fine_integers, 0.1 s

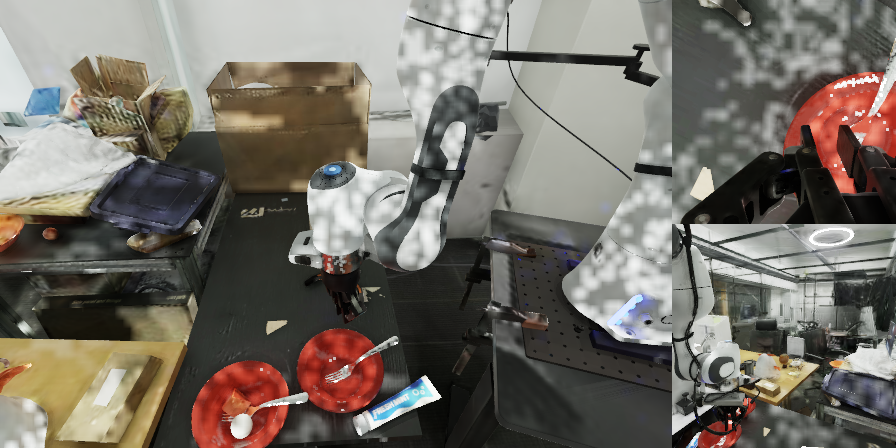R 463 115 122, -6 -6 -100, -75 66 1, 23. Camera 342 545 725, 24 -74 -63, -95 -31 0
46307,11524,12186,12674,-27864,403,2285

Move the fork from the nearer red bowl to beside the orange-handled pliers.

43900,16310,9763,10548,-26972,1348,2656
